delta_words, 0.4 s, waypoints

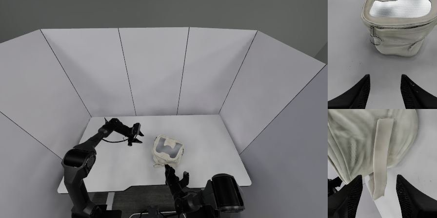R 30 802 281, -29 46 84, 3 88 -47, 46. L -141 753 462, 63 77 6, -12 17 -98, 42. Camera 904, 1 71 70, 100 -1 0

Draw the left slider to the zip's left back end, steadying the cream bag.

R left 11 down 17 away 34 tipaway 6 tipleft 1 close 5 L right 4 near 3 tipnear 1 cw 1 tipright 1 close 1
